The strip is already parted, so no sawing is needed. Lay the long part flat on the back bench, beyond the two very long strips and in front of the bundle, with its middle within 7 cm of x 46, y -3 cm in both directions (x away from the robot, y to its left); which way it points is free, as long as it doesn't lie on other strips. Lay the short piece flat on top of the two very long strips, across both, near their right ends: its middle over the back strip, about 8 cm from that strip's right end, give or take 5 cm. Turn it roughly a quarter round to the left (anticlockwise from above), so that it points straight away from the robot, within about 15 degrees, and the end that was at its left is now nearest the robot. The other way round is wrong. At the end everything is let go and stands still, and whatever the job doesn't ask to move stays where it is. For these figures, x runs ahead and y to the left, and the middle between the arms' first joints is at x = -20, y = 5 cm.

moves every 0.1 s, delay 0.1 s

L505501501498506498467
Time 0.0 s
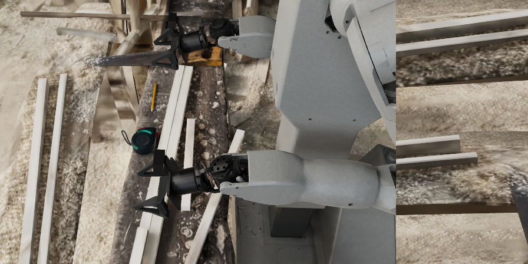C550 R462721512406533500501503600089e621713504 L460721391406535502503502600089e620712390

R500498500 L509498501495512497467
R500498500 L514501499492516496479
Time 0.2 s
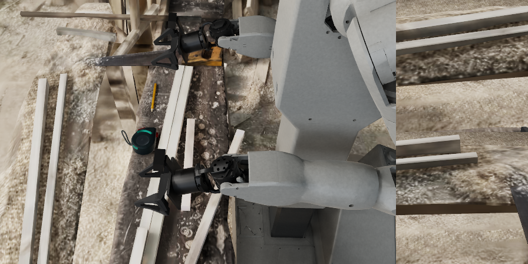C550 R462721512406533500501503600089e621713504 L462722392407537507509502600067e620712387

L516498496491517496500
R501498500 L517500498491518495500
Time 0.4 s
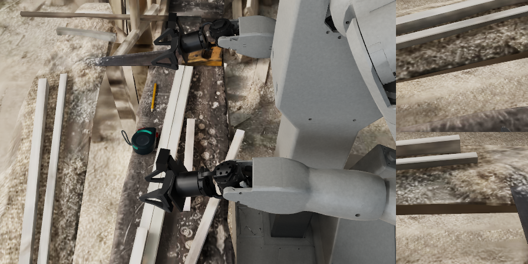C550 R462721512406533500501503600089e621713504 L465723393410541516521507598054e622709377

R501498500 L517499499491518495500
L516500499491518496500
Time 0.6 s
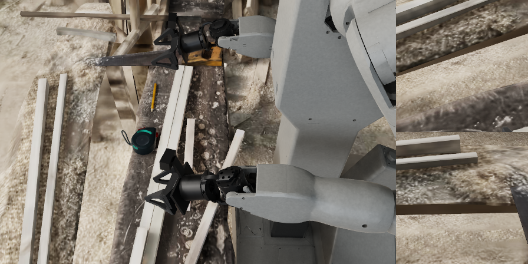C550 R462721512406533500501503600089e621713504 L469724393415546526534511594055e623706367

L516500499491518496500
L516502499491518496500
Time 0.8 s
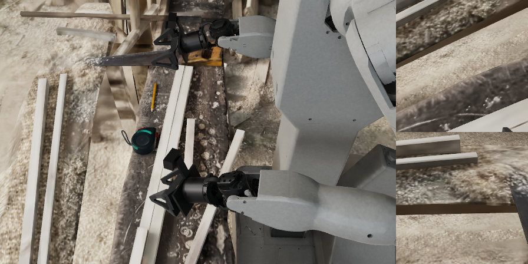C550 R462721512406533500501503600089e621713504 L473725393420550534546514588055e623702356

L516502499491518496500
L515502499491518496500
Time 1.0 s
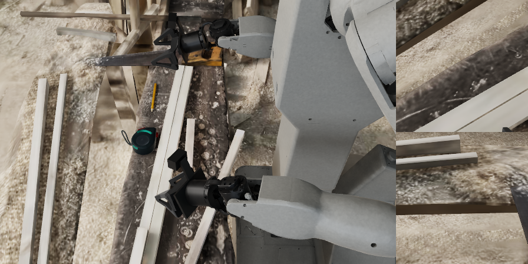C550 R462721512406533500501503600089e621713504 L476726394427555541557516580055e622698347

L515502499491519496500
L514502499491519496500
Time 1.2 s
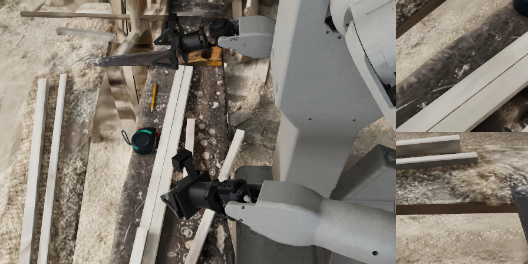C550 R462721512406533500501503600089e621713504 L480727394436560547568517571055e620693338

L514503499491519496500
L513504499491518497500
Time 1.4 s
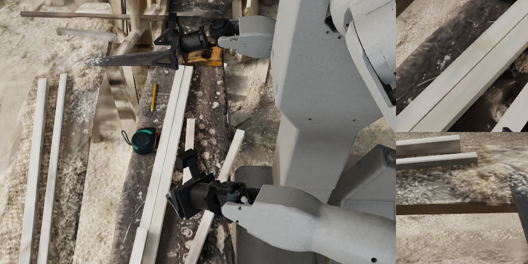C550 R462721512406533500501503600089e621713504 L484728394445565552577518561055e616688329

L513505499491518497500
L514508500492519496500
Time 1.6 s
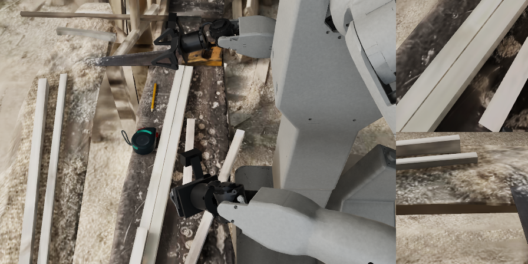C550 R462721512406533500501503600089e621713504 L487729395453569555585519549055e612683322

L513508499492519496500
L510507498491518496500
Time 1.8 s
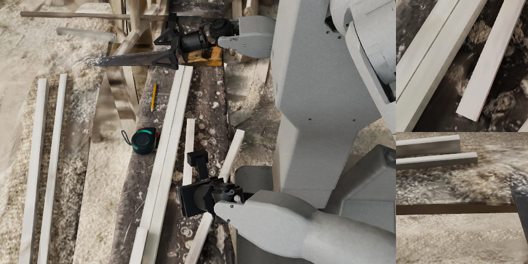C550 R462721512406533500501503600089e621713504 L492731395464574557592516536055e608678316

L508506499491519497500
L507506499492519497500
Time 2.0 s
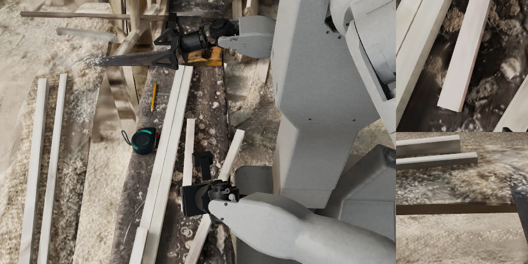C550 R462721512406533500501503600089e621713504 L496734396475579557596514523055e602674311

L506506497492518497500
L505507498492518497500
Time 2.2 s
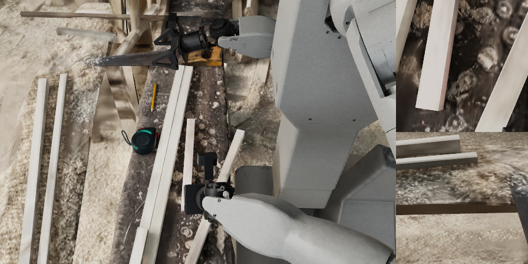C550 R462721512406533500501503600089e621713504 L499736396486582555599511510055e596671307

L504507499492518498500
L497501498495511500500
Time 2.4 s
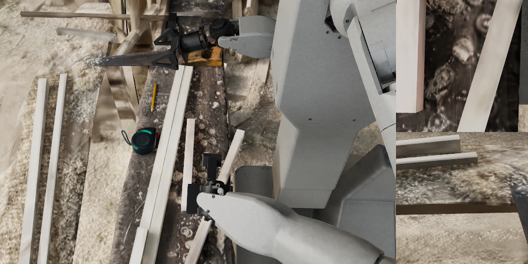C550 R462721512406533500501503600089e621713504 L503739396497585552600506496055e590669304

L494499498496509501500
L498502499496509500500
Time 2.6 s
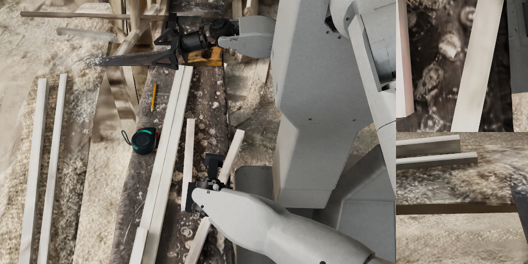C550 R462721512406533500501503600089e621713504 L503739395501587549599505488055e586668303

L501505501496510499500
L496501500497507500500
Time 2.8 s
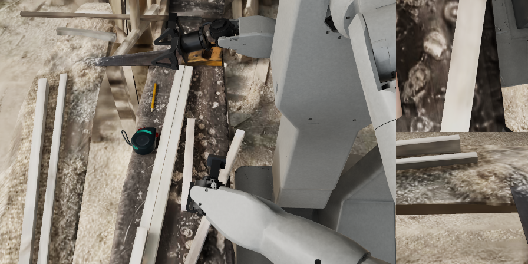C550 R462721512406533500501503600089e621713504 L505741395507588546598502481055e583669303

L495500500497507501500
L497501501498507500500
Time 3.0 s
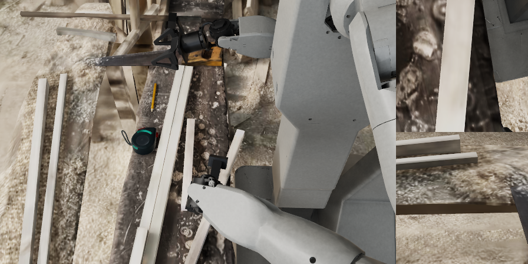C550 R462721512406533500501503600089e621713504 L506742395510589544597500476055e581669304

L499503501498508499500
L496502500498506500500
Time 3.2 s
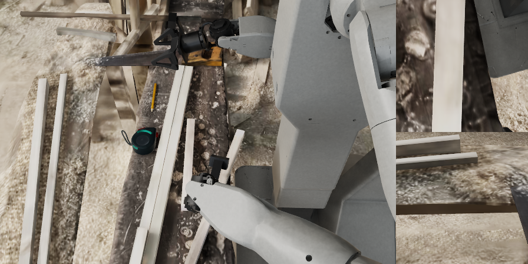C550 R462721512406533500501503600089e621713504 L507743395514590541596498471055e580670304

L493499502499502502500
L494497502
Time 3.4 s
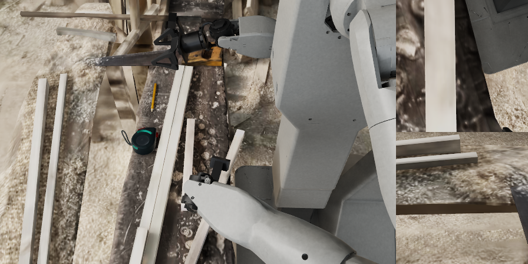C550 R462721512406533500501503600089e621713504 L507744395516590539595497467055e578671304

L496497502
L496498502
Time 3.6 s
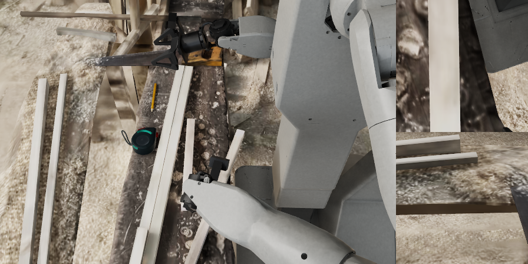C550 R462721512406533500501503600089e621713504 L506744395516591539594497467055e578671304

L496498501
L495498501
L496498501
L496498502
L496498502
L495497501
L495497501
L496498502
L496498502
L496510508
L496523514
L498527518
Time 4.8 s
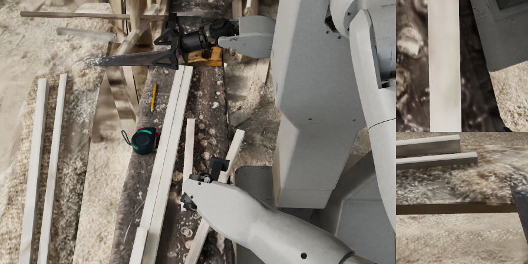C550 R462721512406533500501503600089e621713504 L506746395516591538594497467055e578673306

L497523517
L495514511
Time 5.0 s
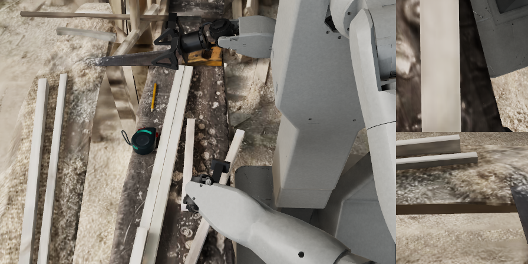C550 R462721512406533500501503600089e621713504 L508753399517590539594497467055e579678309

L493508506
L493501503501500502460
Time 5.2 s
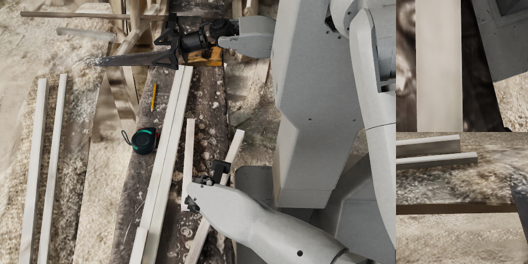C550 R462721512406533500501503600089e621713504 L508756401517590539595497468055e579680311

L494499502501500502460
L495498502501500502460
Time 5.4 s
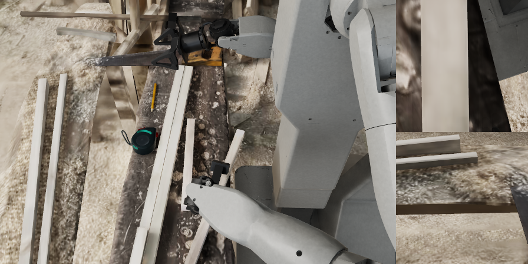C550 R462721512406533500501503600089e621713504 L507756401516591539595497468033e579681311

L496498501500500501478
L496498501500500501478
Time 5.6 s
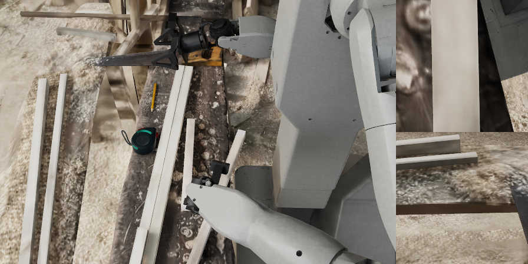C550 R462721512406533500501503600089e621713504 L507756401516590540595498468023e579681311

L495498501501500501478
L496485501
L496472501
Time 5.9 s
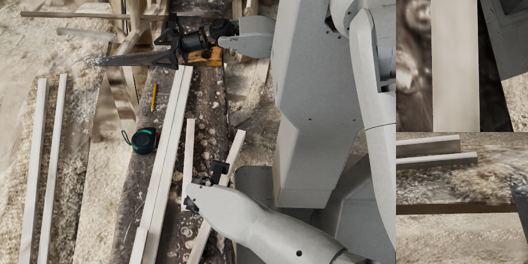C550 R462721512406533500501503600089e621713504 L507756401516590540595498468023e579680311

L495455502
L495446501
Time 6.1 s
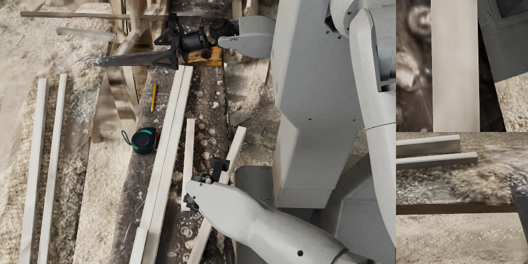C550 R462721512406533500501503600089e621713504 L508751401517590540595497468023e579679310

L495463501
L497486501
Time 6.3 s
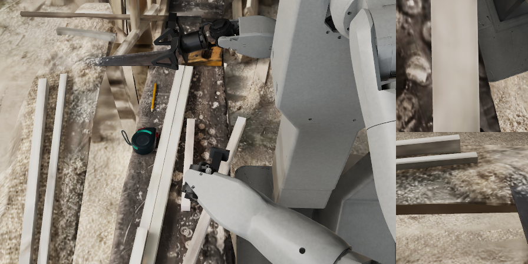C550 R462721512406533500501503600089e621713504 L506741401516590540595498468023e578675307

L499499502
L499499503
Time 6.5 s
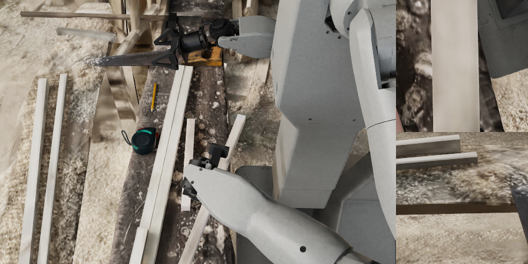C550 R462721512406533500501503600089e621713504 L506739400515591540595498467024e577674306

L497498502
L496497501
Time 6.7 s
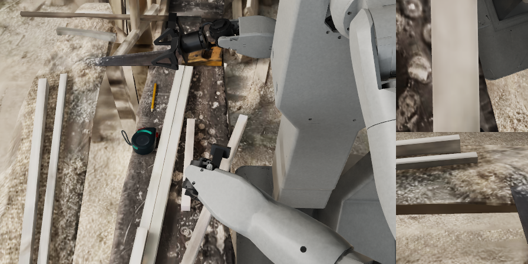C550 R462721512406533500501503600089e621713504 L507739401516590540594497467024e577674306

L496497501
L496498501
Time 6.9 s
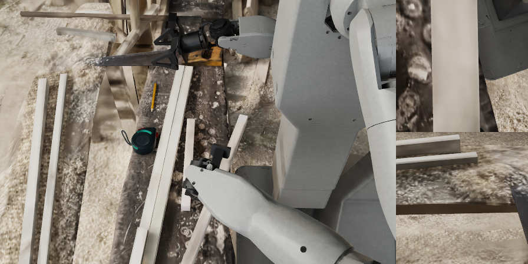C550 R462721512406533500501503600089e621713504 L507739401516590540594498467024e577674306

L497498501
L497498502
L497498502
L497498501
L497498501
L498498501
L489497507500499501490
L480497512500498501490
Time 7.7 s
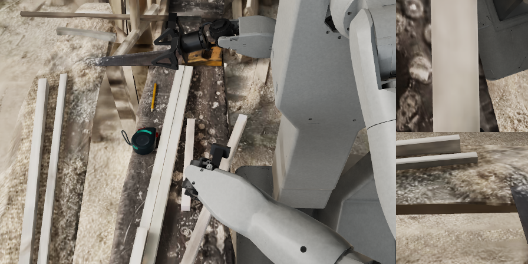C550 R462721512406533500501503600089e621713504 L507739401516590540595497467024e577675307

L468495520501497502490
L463495523501496503490
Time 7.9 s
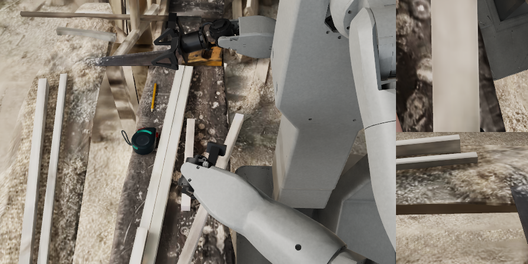C550 R462721512406533500501503600089e621713504 L504740403516591539595496469024e575678309

L461494524501496503490
Re500500507 L461493524501496502490
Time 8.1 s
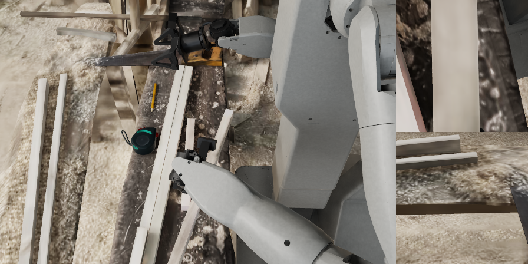C550 R462721512406533500501503600089e621713504 L498740407515591539596497471024e571684314

Re500500508 L462493524501496502490
L461493524501496502490
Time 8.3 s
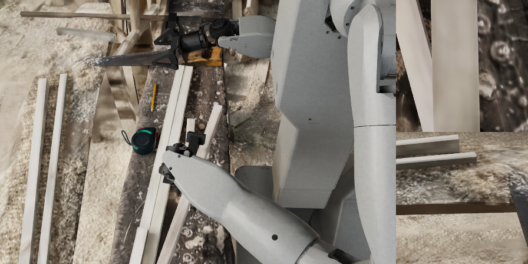C550 R462721512406533501502503600089e621713504 L492740411514591540596497474024e566688318

L462494523501496502490
L462494523502496502490
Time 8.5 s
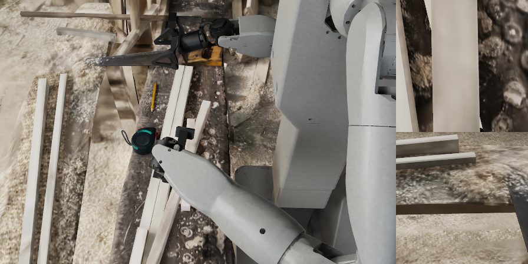C550 R462721513406533501502502600089e621713505 L485740415512591540597497477024e561692323

L463494523501496502490
L464494523501496501490
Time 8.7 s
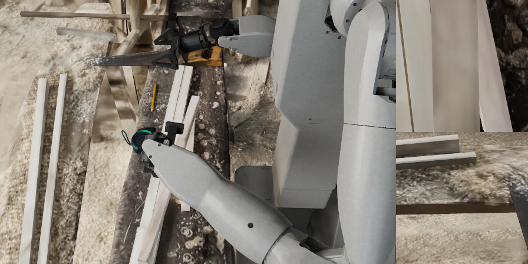C550 R462721512406533501501502600089e621713505 L479740419511591541598497479024e556695327

R503501490502494498460 L462493524501496502490
R506501481505488496460 L463494524501497502490e467504521
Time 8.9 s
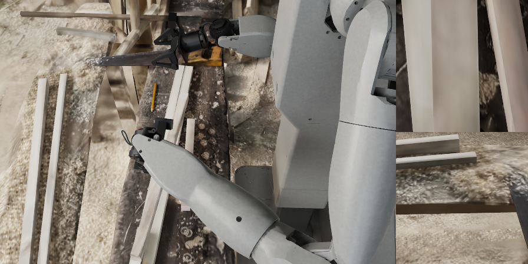C550 R462721512406534500501502600082e621713506 L473740422510591541598497482024e551698332

R510501473507483494473 L464494524501497502490e466502520
R511501472508482494494 L462492523501496502490
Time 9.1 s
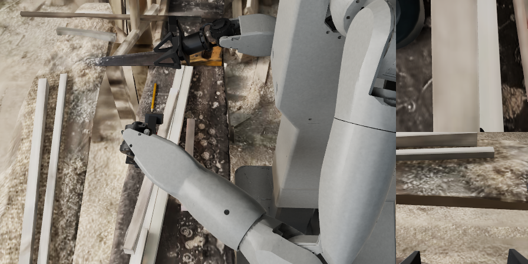C550 R463722507407537492491500600050e622712511 L467740427509591541599497484024e546699336

R512502469508482493500 L461492521501495502490
R512503469508482493500 L462493524501496502490
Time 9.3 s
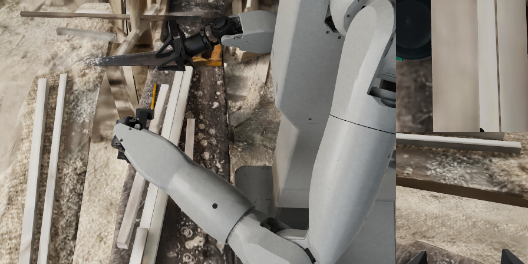C550 R466722500411542482478496598047e622711519 L460740430508591541599497487024e540700340

R511502470508481494500 L465495525501497501490
R509501471508481495500 L465495525501497501490
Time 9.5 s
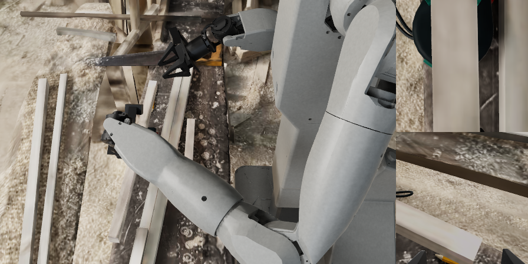C550 R469724493417548473465493594047e621710527 L454740434506591541599498490024e535701345

R509502472508482495500 L464494524501496501490
R509503471508482494500 L464494524500496502490
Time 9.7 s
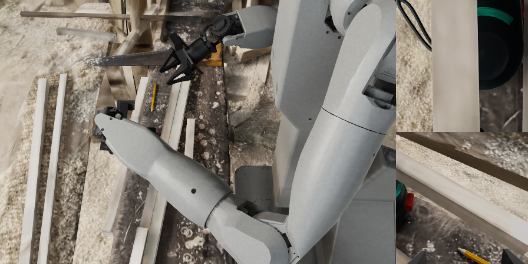C550 R471725487423553465453490588047e617710534 L448741438506591542600497492024e531701350

R509503470508482494500 L464494524500496502490e472496526
R507503472508482495500 L463494524501496502490
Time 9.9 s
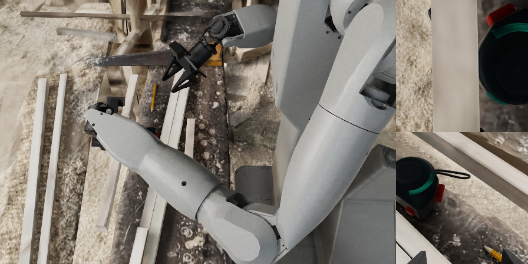C550 R474726480431559458442489580047e612709541 L442741442504591541600497496024e526701355

R507503473508482495500 L464494524501497501490
R507506474508482495500 L464495525501497501490
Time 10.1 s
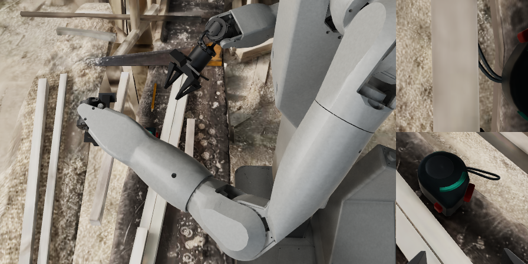C550 R477727473440564452431489572047e606709547 L436741446503591541600497498024e521701360

R506506474508482495500 L464495525501497502490
R505509475508482495500 L464496525501496502490
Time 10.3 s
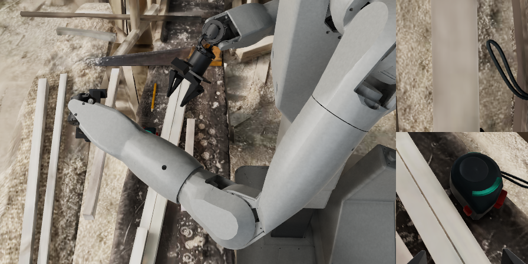C550 R480728467449568447422489561047e598708553 L429742450502591541600497501024e517700366

R504509475508482495500 L466498525501496501490
R502509476508482495500 L466498526501497501490
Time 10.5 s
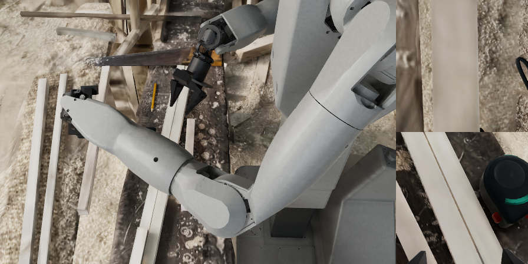C550 R483731460460573444414490550047e589707556 L423743453501591541600497504024e513699371

R503511475508482495500 L466500526501497502490
R503512475508482495500e447497503 L468500524501497502490
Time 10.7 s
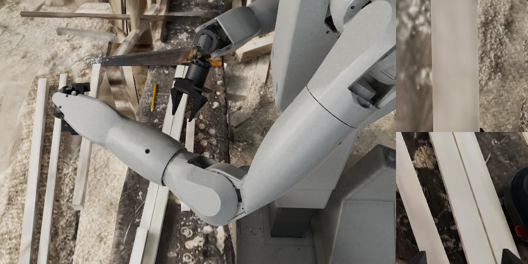C550 R485733455469577444408492539047e581707558 L417744457500591541600497506024e510698378

R500508483506487497500e461498500 L479498517
R498507486506489498500e465499498 L484498512
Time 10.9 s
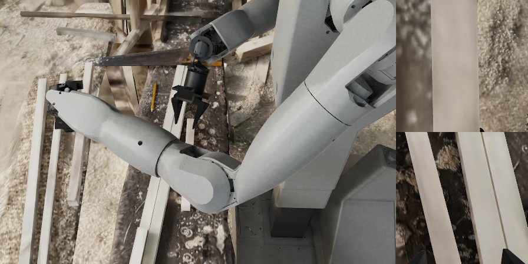C550 R487736451479580444404494528047e573706559 L412746461498591541600498509024e507696383

R498507487505490498500 L485499509500499501490
R499508487504491497500 L485501507
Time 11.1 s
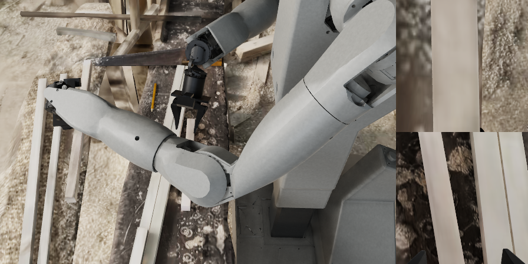C550 R488738448485582446402495520047e567706559 L410746463498591541600498509024e505695386

R497504489503493498500 L488499508
R496502491502495499500 L492496508
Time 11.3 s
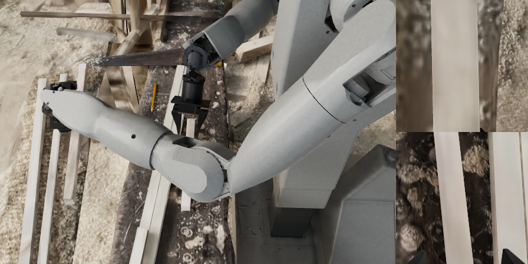C550 R489740446490584447401498514047e562705558 L408748463498591540599497510024e504694388

R498502492501496499500 L494493506
R499503493502496500500e493504491 L496493503
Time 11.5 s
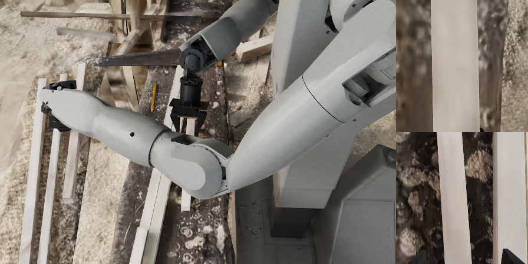C550 R488740444493585448401498511047e559705558 L407749464498591540599497510024e503694389

R500504493502496499500e494504490 L496494502
R501503491501496499500 L496494502
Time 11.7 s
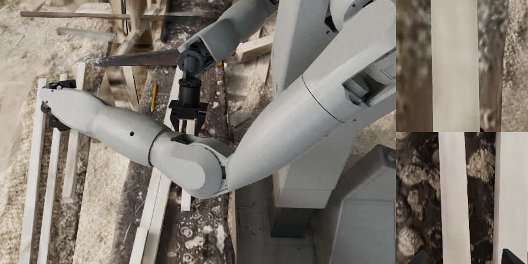C550 R488741444494586450400498508047e557706557 L407748464498591541599497510024e503694389

R502503492501496498500 L496494502
R497500495 L496494502
